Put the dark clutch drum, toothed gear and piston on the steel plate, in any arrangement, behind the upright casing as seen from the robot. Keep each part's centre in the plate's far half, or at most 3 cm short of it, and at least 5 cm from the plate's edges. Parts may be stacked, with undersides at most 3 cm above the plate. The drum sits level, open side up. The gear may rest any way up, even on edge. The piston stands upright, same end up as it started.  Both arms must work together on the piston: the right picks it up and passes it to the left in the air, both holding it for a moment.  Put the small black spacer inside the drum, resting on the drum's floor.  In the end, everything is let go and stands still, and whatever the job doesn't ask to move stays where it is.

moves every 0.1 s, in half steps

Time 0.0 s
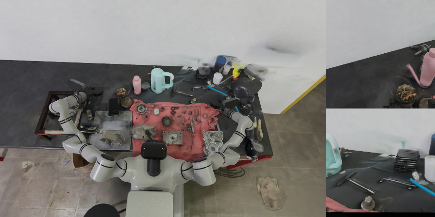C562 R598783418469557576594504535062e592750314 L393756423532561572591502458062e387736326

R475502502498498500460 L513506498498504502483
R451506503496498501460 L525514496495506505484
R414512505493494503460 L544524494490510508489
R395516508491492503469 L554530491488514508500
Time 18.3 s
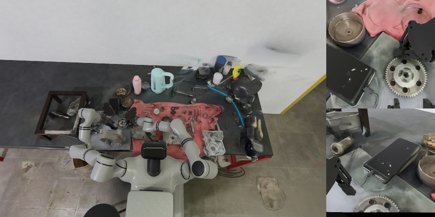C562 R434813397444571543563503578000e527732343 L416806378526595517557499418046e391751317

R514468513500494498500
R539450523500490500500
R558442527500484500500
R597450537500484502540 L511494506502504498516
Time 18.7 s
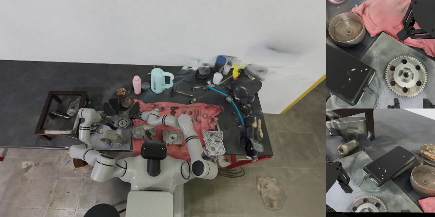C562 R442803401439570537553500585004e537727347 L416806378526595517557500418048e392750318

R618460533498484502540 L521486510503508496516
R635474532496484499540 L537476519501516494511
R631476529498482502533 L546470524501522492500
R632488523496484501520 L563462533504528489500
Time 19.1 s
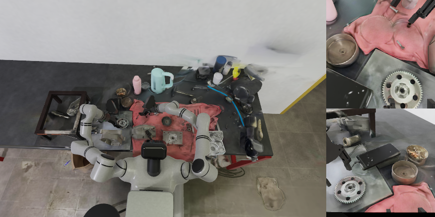C562 R466796407435570528538498593056e558727348 L424801383533593515546499411061e394748324

R634496522496484501510 L575460536504532487500
R611506514496488501500 L586460542505538485500
R590516506496492501500 L590462544505540485500
R557518498496494501500 L586466544505536485500
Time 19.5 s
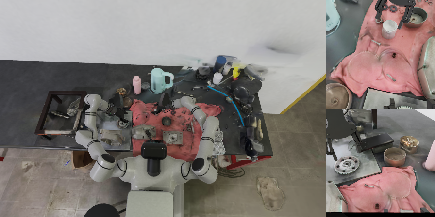C562 R488797410433571521528498596061e567730345 L441794391546589507520498402061e401740336

R539518499 L582472541504534487500
R513510494 L569482535504528489500
R503504494 L560486529504522490500
R497500495 L543494520501516494500
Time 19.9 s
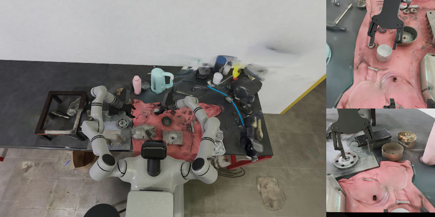C562 R491799410433571520528500596061e568731345 L453790397553585500500500400061e409732345

R496500497 L534494514501512496500
L517498507
L506500503
R497500495
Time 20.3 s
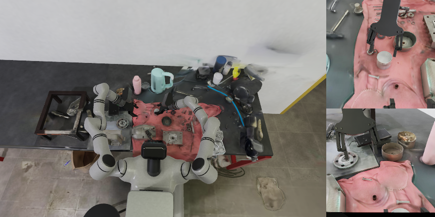C562 R491799410433571520529500596061e568731345 L457789398554584498496500400061e413729348

R497500495
hold
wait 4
R500512500
R500522502
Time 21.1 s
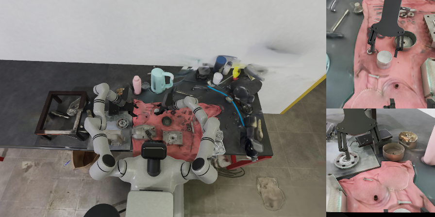C562 R491800409432571520528500596061e568732344 L457789398554584498497500400061e413729348

R502530502
R498530502
R498522500
R498514500
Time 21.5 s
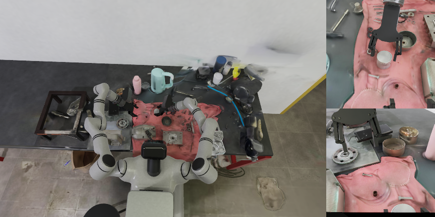C562 R491805409432571520528500596061e565735344 L457789398554584498497500400061e413729348

R502508502500502500460
R502504502500502500460
R502502500500500500460
R502502498500500498462
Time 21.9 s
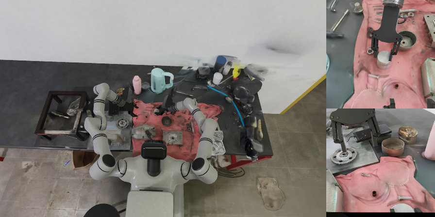C562 R490806410432570520529500596039e565735344 L457789398554584498497500400061e413729348

R502502498500500498462
R502502500500498498462
R504504503
R502502500
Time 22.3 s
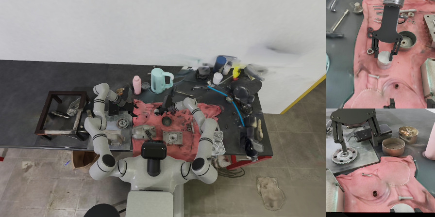C562 R490806409432571520529501596039e565735344 L457789398554584498497500400061e413729348

R502492500
R504484501
R506466503
R504456503
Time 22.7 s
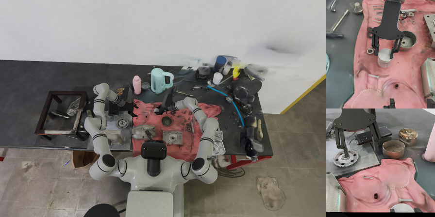C562 R490801409432571520529501596038e567732344 L457789398554584498497500400061e413729348

R502440502
R500430498
R484450477504484499490
R469476458504470499490
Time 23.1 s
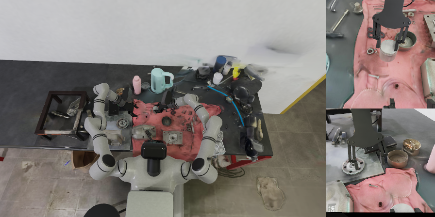C562 R488791406431571516522499598038e569727345 L457789398554584498497500400061e413729348

R460490450500470500490
R459492454498474502490
R470496464498482500490
R476496473500486500490
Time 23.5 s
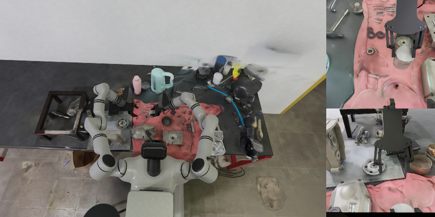C562 R482790397429571504506500600038e565727347 L457789398554584498497500400061e413729348

R486496485502492500490
R495498495
hold
R503500505
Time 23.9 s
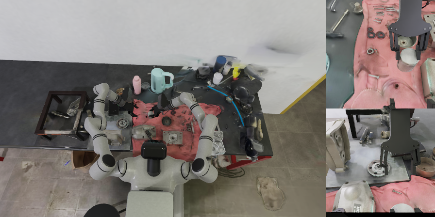C562 R480790396429570502503500600038e564727347 L457790398554584498497500400061e413730348

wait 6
L519508497
L538514494
L557524490
L565528489
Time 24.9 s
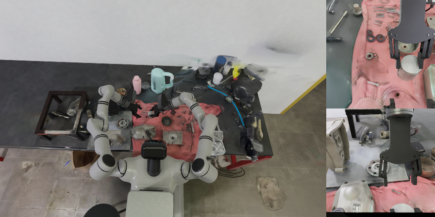C562 R481790396429571503503500600038e564727347 L465792398554584499497500400061e416734348

L569528490
L567526491
L556518494
L546510494
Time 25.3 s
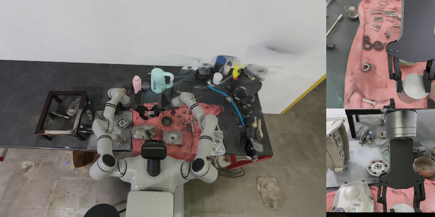C562 R481790396429571503503500600038e564727347 L477797396554584498497500400061e421738347

L529504497
L520502500
L510498502500500500460
L504498499500500500460
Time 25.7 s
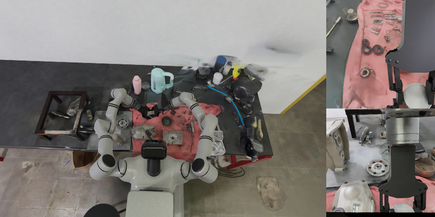C562 R481789396429571503503500600038e564727347 L480797396554584498496500400044e423739348

L500500498500500500460
L500500498500500500462
L500500498498500500462
L500500498498500500462
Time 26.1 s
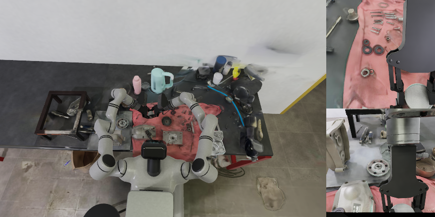C562 R481790396429571502503500600038e564727347 L480797396554584498497500400038e423739348

hold
hold
hold
R500500500500500500520
R500500500500500500520
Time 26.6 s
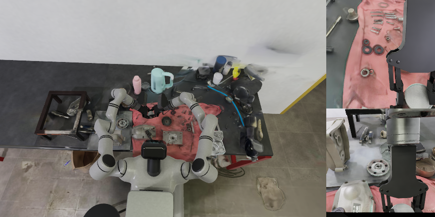C562 R481790396429571503503500600047e564727347 L480797396554584498497500400038e423738348

R500500500500500500518
hold
hold
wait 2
R509492497
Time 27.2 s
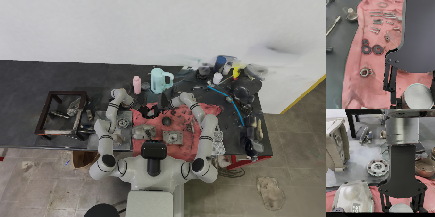C562 R481789396429571503503500600057e564726347 L480797396554584498497499400038e423739347

R516484499
R520480500 L483500495500494498490
R518482499 L468500488500488498490
R509490497498502500469 L437506479500480502490
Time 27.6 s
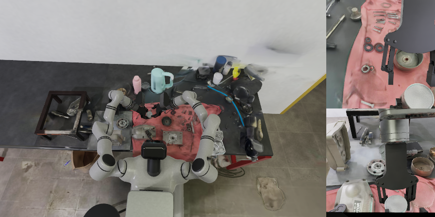C562 R484786396430571503504500600052e567725347 L476796395555583502503500400038e418742344

R500500498498504500469 L421504478500474502490
R496508499498506498479 L392508479498466502490
R498512502499510496495 L378508480498462502490
R493512503497512493500 L371506485500460502490
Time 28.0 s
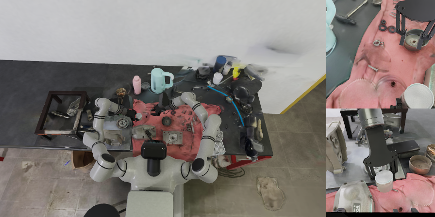C562 R483787396431572506510502599026e568724346 L456796391553584515527500404038e405750333

R493516505497516491500 L372504492500460500490
R487518506497518491500 L377512495498462500490
R485518505497520491500 L385516494498462502490
R483526507496524487500 L415528487500466502490
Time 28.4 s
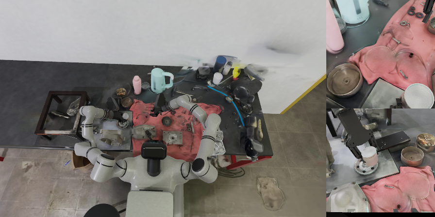C562 R481792398438577513526505596026e567723347 L433798391547584528552500414038e396753321

R477530506496528487500 L439540479500472502490
R470532507497530485500 L468540476498482500490
R469534505495530485500 L485528483498488500490
R467530504495530485500 L495514493500494498490
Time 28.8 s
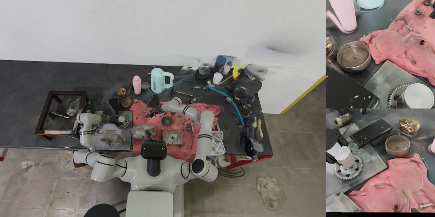C562 R477799400451584523550506586026e559719349 L426804387543584533561500421038e395757313

R471530503495530485500 L498506498
R475522506497526485500
R477520502497524485500
R480518498494522487500
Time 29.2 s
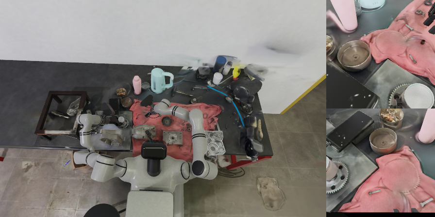C562 R474803401466589528568503573026e546716350 L426805387543584534562500421038e395758312

R482516497496518489500e442508496
R487512496495516491500e452508494
R489512494495514493500
R489510496497512495500
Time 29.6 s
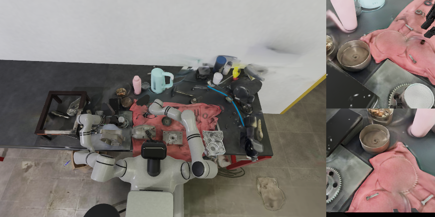C562 R472805402474592530577501564026e537717349 L426805387543584534562500421038e395758312

R487510496497508495500
R493508495
R493504493
R497502493
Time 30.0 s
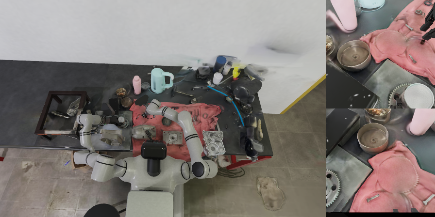C562 R471806402477593529579500562026e533717348 L426805387543584534562500421038e395758312

R497502495
R497502495
R497502495
R497502495
R497502495
R497502495
R497500495
R497500495
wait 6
R500516500 L500512500
R500530500 L500526500
R504538501 L500526498
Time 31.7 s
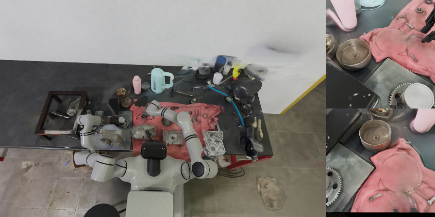C562 R470810401476593529578501562026e532719348 L426808387543583534562500421038e396759311

R506538503 L500518498
R506528503 L500508498500500502516
R504520501 L500506498498500502516
R504512503502500500474 L502502498498500500514
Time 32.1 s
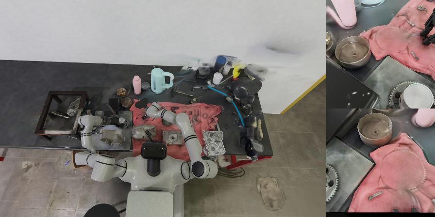C562 R470814401476593529578501562020e531722347 L426809387543584534562500422051e396759311

R505510505502500500474
R505506505500500498486
R505504505500502498491
R504502503500502500491 L500494498
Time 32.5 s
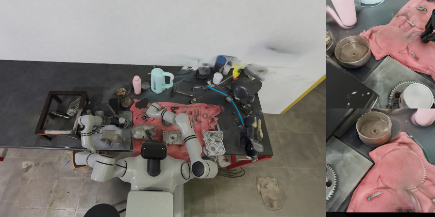C562 R470815401477593529579501562010e531722347 L426809387543584534562499422052e396759311

R504502503500500500491 L500484500
R506490501 L500466502
R508478501 L497456504
R516454503 L497440504
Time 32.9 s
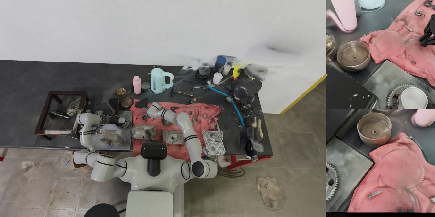C562 R471812400477593528578501562010e533720348 L426802387543584533562499422052e395757313

R522434502 L497428504
R540438503502516500491 L511432518501502504500
R554452503502532498491 L523442530499502506500
R567474502503538496491 L541464544499502508500
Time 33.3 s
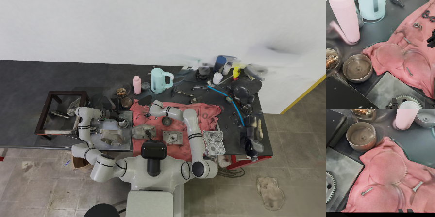C562 R478802399481593531587501549010e540712350 L430790391542585532562499422052e394750322

R567486500504542499491 L548486553496502510500
R570496496502544498491 L558498553495502507500
R574498497500544498491 L562496552497502508500
R574500497500544498491e528502501 L568500538496502510471
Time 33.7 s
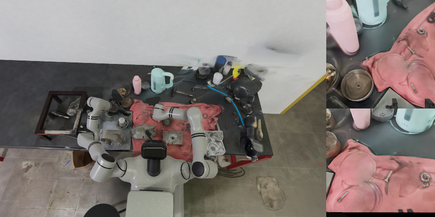C562 R491801397492593536598501518010e545708350 L441790400536589529562500422048e402745334

R574502495502544498491e526506501 L576500528494502509471
R572502492502546498491 L579502512495502507481
R572502492500544498491 L581502504497502508500
R564500495500538498491 L568506496497502506500
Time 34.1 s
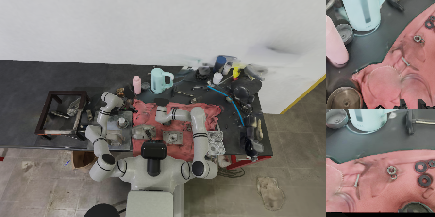C562 R505802394504593537599501486010e549708350 L456791403532591525562500422025e412743341

R556502496500532498491 L558504492497502506500
R537500498500522498491 L538504490
R529502499500514498491 L532502493498502502500
R514502500500506500491 L513502496
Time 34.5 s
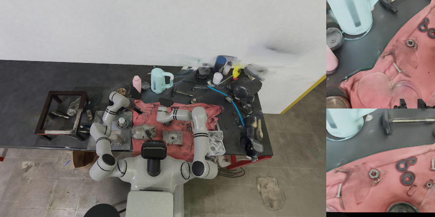C562 R511802394510593536596500472010e551707350 L463791401530592523562499421025e417743344

R510502502 L504500499
R506500503
hold
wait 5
R500512500
